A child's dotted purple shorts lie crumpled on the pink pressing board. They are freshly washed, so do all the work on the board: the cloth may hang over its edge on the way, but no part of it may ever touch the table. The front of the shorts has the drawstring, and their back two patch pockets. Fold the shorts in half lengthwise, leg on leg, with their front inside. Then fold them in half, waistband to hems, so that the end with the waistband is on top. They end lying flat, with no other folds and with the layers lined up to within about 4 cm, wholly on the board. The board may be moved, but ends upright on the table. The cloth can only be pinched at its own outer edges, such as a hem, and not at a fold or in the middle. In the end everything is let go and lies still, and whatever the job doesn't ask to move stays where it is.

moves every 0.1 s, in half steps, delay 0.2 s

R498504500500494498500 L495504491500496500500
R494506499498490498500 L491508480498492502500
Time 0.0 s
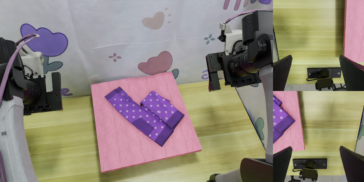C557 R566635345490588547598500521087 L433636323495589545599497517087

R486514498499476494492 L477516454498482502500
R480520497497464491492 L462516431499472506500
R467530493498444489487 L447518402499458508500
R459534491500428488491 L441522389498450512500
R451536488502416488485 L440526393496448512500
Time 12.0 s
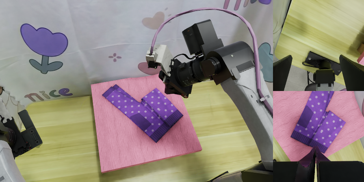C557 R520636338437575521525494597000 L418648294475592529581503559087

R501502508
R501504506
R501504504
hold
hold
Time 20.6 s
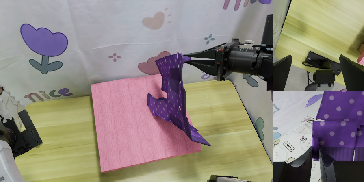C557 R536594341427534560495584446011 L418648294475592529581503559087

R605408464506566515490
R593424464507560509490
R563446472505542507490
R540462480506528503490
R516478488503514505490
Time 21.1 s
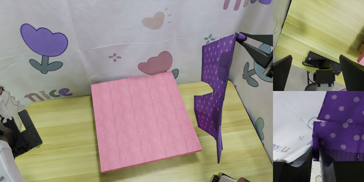C557 R559577336460526588464584459012 L418648294475592529581503559087

R506486491501506504490
R501490494
R499490494
R495490491
R495490491
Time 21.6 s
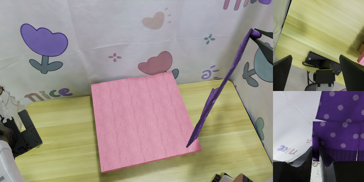C557 R562576335465524590461584462012 L418648294475592529581503559087

R495492493
R497496495
R499498496
R499498496
R498498498
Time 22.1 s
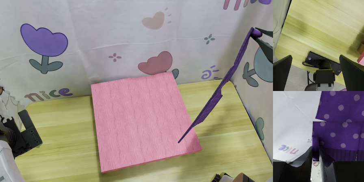C557 R562575335465524591460584462012 L418648294475592529581503559087

hold
hold
hold
hold
hold
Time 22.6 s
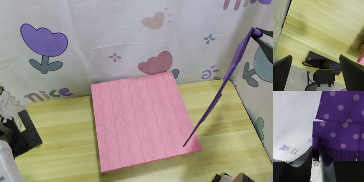C557 R562575334465524591460584462012 L418648294475592529581503559087

hold
hold
hold
hold
hold
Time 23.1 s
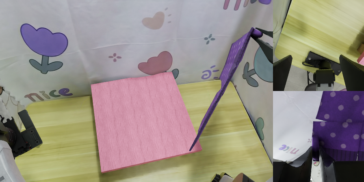C557 R562575334465524591460584463012 L418648294475592529581503559087

hold
hold
hold
hold
hold
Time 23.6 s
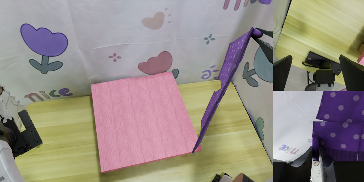C557 R562575334465524591460584463012 L418648294475592529581503559087

hold
hold
hold
hold
hold
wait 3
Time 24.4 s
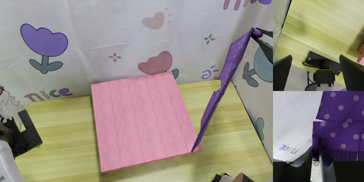C557 R562575334465524591460584463012 L418648294475592529581503559087

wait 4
R491506503498496500490
R485512508496492501490
R463530518488480502490
R445546530479472503490
R426570545471466502490
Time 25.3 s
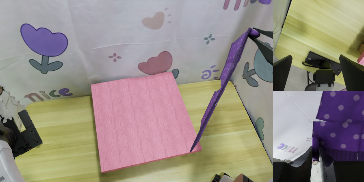C557 R556576335457525587464583458012 L418648294475592529581503559087

R416588558466466499490
R413608565461476490490
R412620569461484480490
R418630568467496468490
R424632561476502462490
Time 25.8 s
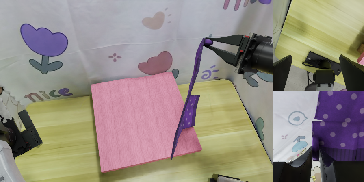C557 R536591342437541566482575436011 L418648294475592529581503559087

R428638559480506458490
R430644560481506456490
R430648558479506456490
R431650554476506458490
R432652548474506457490
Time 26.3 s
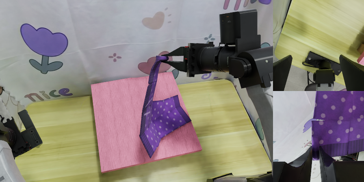C557 R516615350444563554506568427012 L418648294475592529581503559087

R433652542472504459490
R431652538472504459490
R430648535474502459490
R422636532480498460490
R418624530486496463490
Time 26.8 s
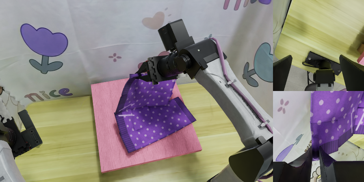C557 R497648358462586536526547416012 L418648294475592529581503559087

R423604526491496468490
R432588522496494471490
R436574520500494476490
R436568520501494478490
R441564517501494480490
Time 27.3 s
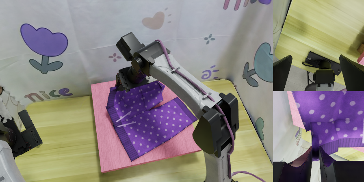C557 R481667361474593527539536415012 L418648294475592529581503559087

R445564514501494480490
R464548512501496484490
R476536510502498486490
R493522509504500490490
R499516506503502492490
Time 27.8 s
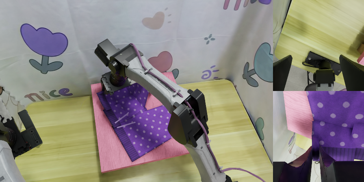C557 R469676364480595526546532418012 L418648294475592529581503559087

R504516501501502492490
R504516501501502492490
R504516501501502492490
R502516500501502492490
R502514500499500494490
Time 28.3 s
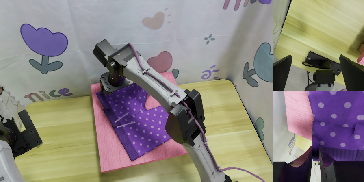C557 R469676364481594527546533418012 L418648294475592529581503559087

R502514500
R502508502
hold
hold
hold
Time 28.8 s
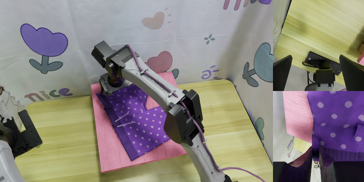C557 R469678364483595527547532418012 L418648294475592529581503559087

hold
R500500500500500500515
R500500500500500500515
R500500500500500500512
hold
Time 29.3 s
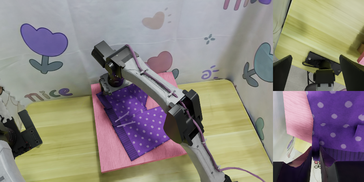C557 R469678364483595527547532418025 L418648294475592529581503559087

hold
hold
R502492500 L510504502
R502484498 L519506505
R504462499502500502500 L547514509502500500492
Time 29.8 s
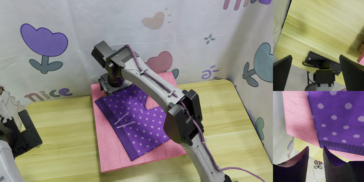C557 R469677364483595526547531418025 L418648294475592529580503559087

R505446497504500503500 L573520512502500502492
R505432479510484502505 L605530515506502503485
R506426460514470500505 L621536517510502504489
R507438444523446496506 L633544519516504501483
R506430438533430497500 L634548521522502499489
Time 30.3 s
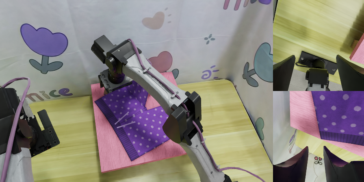C557 R470671362484595526551531420029 L436651298478591534586502550070

R509436441541420496506 L634554521527496496483
R513452445544416491500 L630558521532490491488
R513476456545414485505 L620562521535480485485
R512490463545414483500 L608562519535474481491
R508504477548416479500 L590560518534468479495
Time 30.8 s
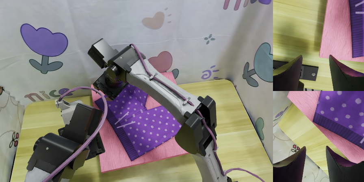C557 R469664352471588536580543459037 L468662303488584552593491536045

R506512487550418480500 L578556518532466479500
R502522502554420478500 L560552518525468480500
R502532511557422475500 L550548516523470483500
R504534515553430474500 L529536511518476489500
R504532515551436474500 L517528507513482492500
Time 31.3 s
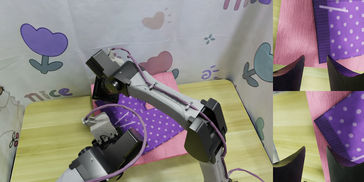C557 R465671353459579545591538516038 L488673307494575566584468544040

R504518511540450480500 L501516504511486498500
R507508505529462484500 L495512503506492503500
R508498499518476491500 L492512501503496505500
R507492497511486496500 L492512499503498507500
R507492495508492499500 L492512499503498507500
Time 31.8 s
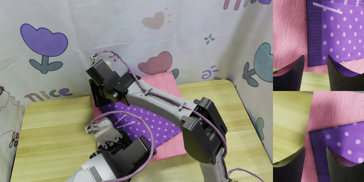C557 R464677356454574549585520549038 L491675308493572569578461548040

R505490493506494501500 L492510499503500507500
R506490491 L494508499501500506500
R506486491 L496504499
R503482492
R501480496
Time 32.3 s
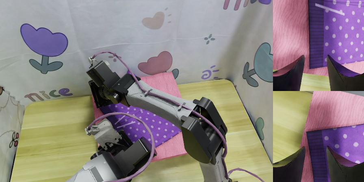C557 R465679356454574549584518551038 L490676308491571570579462549040

R498482498
R500494498
hold
R500506498
hold
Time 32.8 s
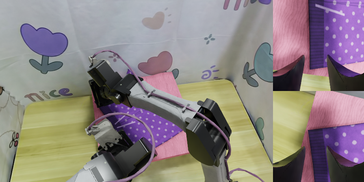C557 R465676355453573550583518552038 L490676308490570570579462549040

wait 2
R495502495 L502502498
R491504491 L502506500
R486510484 L506514503500500500495
R485516481 L508518503500500500495
R488520486 L507516505
R495522495 L506514503
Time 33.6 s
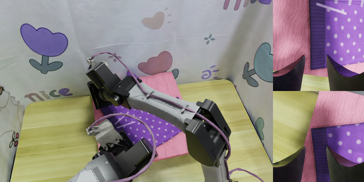C557 R462677352451572549582519555038 L490679308490571570580464548036

R502524502498506498500 L504512503
R505528505498506498500 L502514502
R505528507498506498500 L504512503
R505528507498506498500 L502514502
R505526507498506498500 L500518500
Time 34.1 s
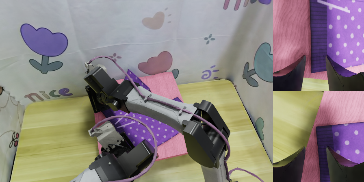C557 R462679351450572549581519555038 L490681308490570571580463548036

R507524507498506498500 L498518498
R507520507498506498500 L497518495
R507516507498508498500 L497518493
R505514507498506498500 L497518493
R505514509498506498500 L497518493
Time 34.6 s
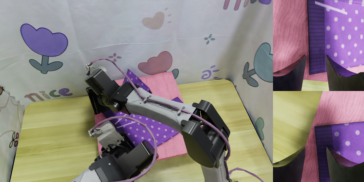C557 R462681351450572549581519555038 L491681309490569572579462548036

R503512507498506498500 L497518493
R503512507 L497518493
R501512504 L497518493
R502512502 L497518493
R500512502 L499518494
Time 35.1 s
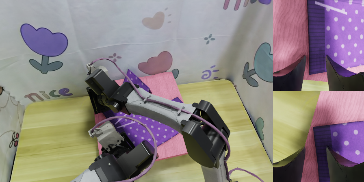C557 R462681352452572550583519553038 L491681309490569572579462548036

R500512500 L497518493
R500510500 L497518493
R500510500 L499518494
R500510500 L497518493
R500508500 L497518493
R500506500 L497512493
R500504500 L499506494
R500500500 L499500494
R502498500 L499496496
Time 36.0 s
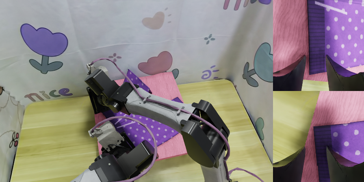C557 R462681352452572550583519552038 L491681309490569572579462548036

L501496496
L503496496
L502496498
L502496498
L504496499
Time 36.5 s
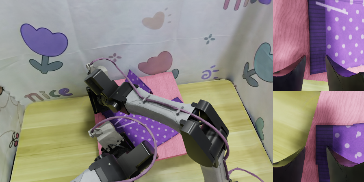C557 R462681352452572550583519552038 L490681309490569571579462548036

L504496499
L506496501
L506496501
L506496501
L504496501
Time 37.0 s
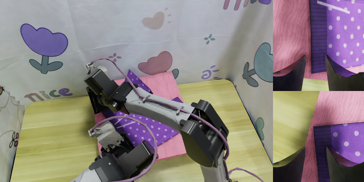C557 R462681352453572550583519552038 L490681308489570570580464548035

L504496501
L502496502
L502496502
L500496502
L500496502
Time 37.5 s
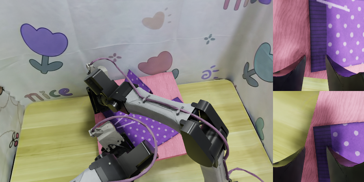C557 R462681352453572550583518552038 L491681308490571570580464548035

L499496504
L499496504
L500496502
hold
R498496498
R498496500500498500461 L498496502502500500465
R498496500500500500461 L498498502502500500465
R496494501502500502483 L498498502502500500485
R497492504502502502488 L498498502502500500490
R499492506502502502488 L498498502502500500490
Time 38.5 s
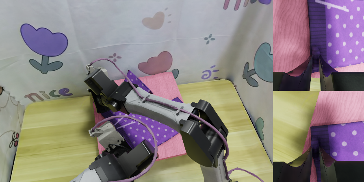C557 R462681351453573549583518553012 L491681308491571570580463548011

R497494504502502502488 L500498502502500500490
R497494504
R497494504
R499494504
R499494504
R499494504
R497494504
R498494502
R500496502
R500496502
hold
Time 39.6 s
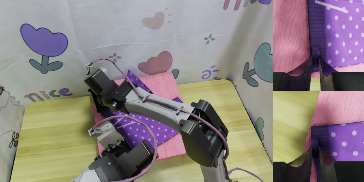C557 R462681352453573549583518553012 L491680308490570570579463548011

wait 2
R506490503 L502494500503500496490
R513482506497500504490 L506486501506500491490
R532460517495502507490 L514464502511502480490
R549438526492502511490 L522450503517502472490
R574402534491504521490 L538430506515506468490
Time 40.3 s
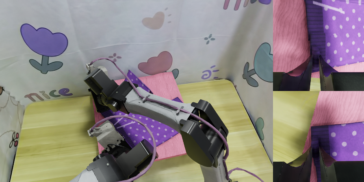C557 R465681354454574549584519551012 L492676309496567574576454546011

R585370538493504531490 L552418506513512470490
R600358536496506538490 L575406514503520480490
R608366531496508540490 L593400517495528491490
R616390520493510541490 L606412519483538507490
R624414512491510541490 L613430518473546518490
